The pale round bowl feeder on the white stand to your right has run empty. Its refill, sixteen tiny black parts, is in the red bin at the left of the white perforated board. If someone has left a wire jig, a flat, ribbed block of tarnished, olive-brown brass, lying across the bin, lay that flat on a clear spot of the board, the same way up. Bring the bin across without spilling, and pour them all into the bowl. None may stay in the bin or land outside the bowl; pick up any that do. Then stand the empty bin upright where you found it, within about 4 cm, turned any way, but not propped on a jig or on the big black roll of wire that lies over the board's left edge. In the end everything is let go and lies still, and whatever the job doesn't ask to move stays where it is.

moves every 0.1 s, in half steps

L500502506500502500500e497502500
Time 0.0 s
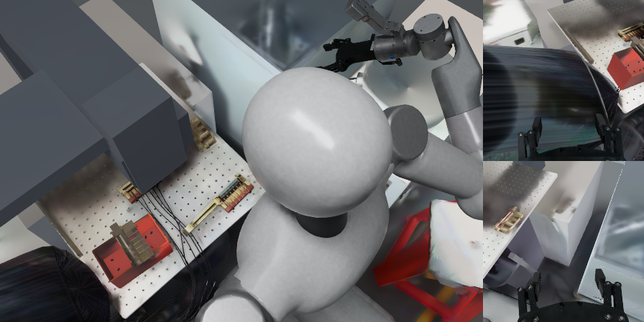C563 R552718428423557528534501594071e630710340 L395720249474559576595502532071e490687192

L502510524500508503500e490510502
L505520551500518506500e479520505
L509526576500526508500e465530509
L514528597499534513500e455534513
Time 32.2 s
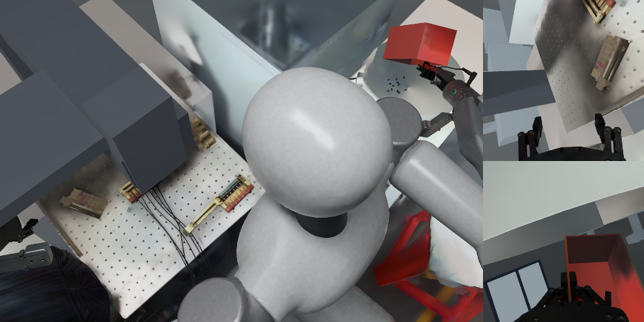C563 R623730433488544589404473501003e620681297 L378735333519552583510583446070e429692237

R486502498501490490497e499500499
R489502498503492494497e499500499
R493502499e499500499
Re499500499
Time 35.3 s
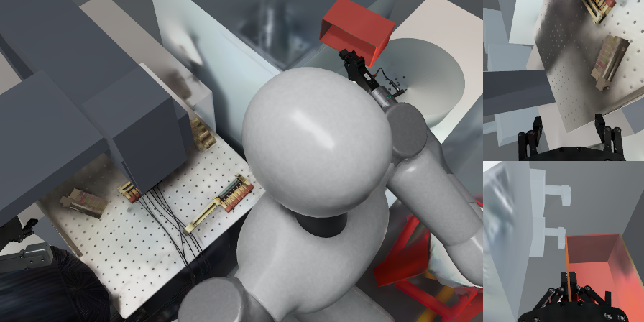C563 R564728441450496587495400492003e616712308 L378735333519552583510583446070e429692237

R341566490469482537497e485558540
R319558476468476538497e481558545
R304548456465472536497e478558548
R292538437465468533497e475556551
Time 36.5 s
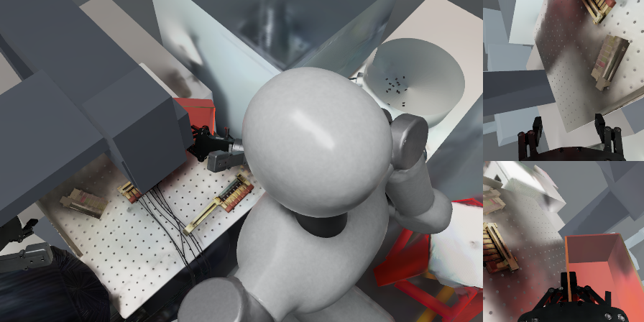C563 R459740378403511520506427568003e600739338 L378735333519552583510583446070e429692237

R434478353489460501497e474518541
R455486372491464498497e478514536
R470490394494470497497e481510529
R482492422496480499497e488506522
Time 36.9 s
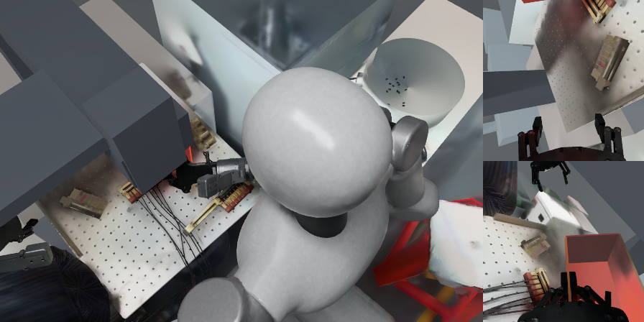C563 R450737353401513497489432572003e595741344 L378735333519552583510583446070e429692237

R491496454499488499497e494502513
R498500482e497500506
hold
hold
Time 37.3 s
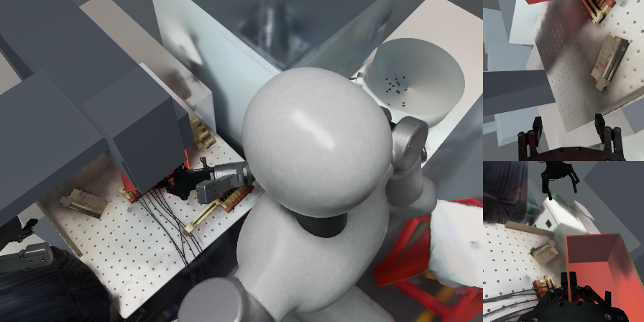C563 R450737350401513493486432572003e594742345 L378735333519552583510583446070e429692237

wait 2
R494502495496500499497e494502500
R481512482484498491497e476510505
R463524461468494482497e451518509
R453526433458486475497e430522514
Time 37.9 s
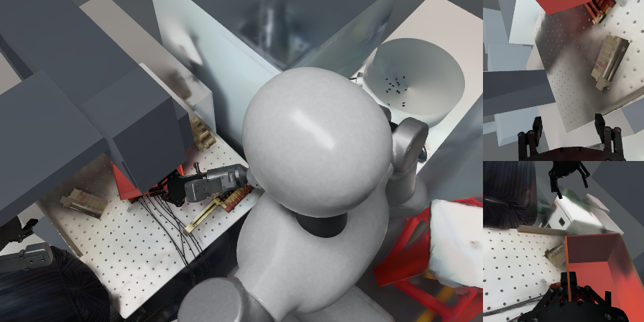C563 R446741346403520489479443580003e590743346 L378735333519552583510583446070e429692237

R453524400453478468497e416520518
R462514376453472465497e409516520
R478504361457466467497e410510521
R495496369465466468497e420504519
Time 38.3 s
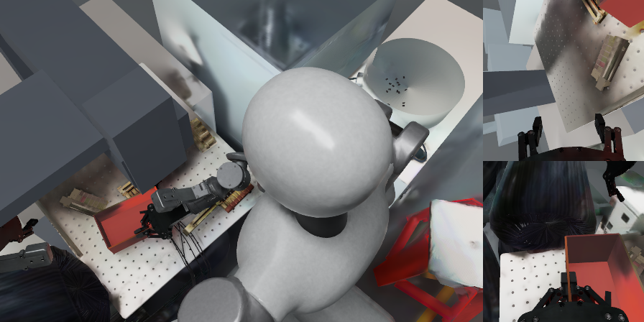C563 R440746318418537457450486585003e572747351 L378735333519552583510583446070e429692237

R505492394476470473497e434500516
R507490433487480485497e458498510
R502494474494492495497e483500504
R500498494
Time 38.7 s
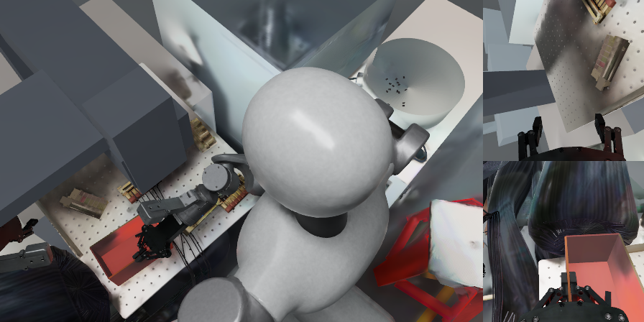C563 R441745306427541445439499579003e564747353 L378735333519552583510583446070e429692237

hold
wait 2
R496510499
R494522500
R494526500
